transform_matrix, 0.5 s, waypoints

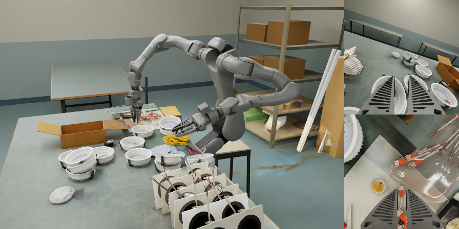R 420 -406 21, 0 0 -100, 64 -77 0, 22. L 369 269 196, 94 -2 -33, 9 -95 30, 35. Camera 894 1617 823, -33 -88 -34, -94 35 0
right matrix: 0.772 0.636 0.004 0.420 0.636 -0.772 0.000 -0.406 0.003 0.003 -1.000 0.021; gripper: 0.022
left matrix: 0.317 0.089 0.944 0.369 0.313 -0.950 -0.016 0.269 0.895 0.301 -0.329 0.196; gripper: 0.035

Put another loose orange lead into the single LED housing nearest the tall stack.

right matrix: 0.772 0.635 0.003 0.421 0.635 -0.772 0.000 -0.405 0.003 0.002 -1.000 0.016; gripper: 0.016
left matrix: 0.317 0.090 0.944 0.369 0.314 -0.949 -0.015 0.268 0.895 0.301 -0.329 0.196; gripper: 0.036
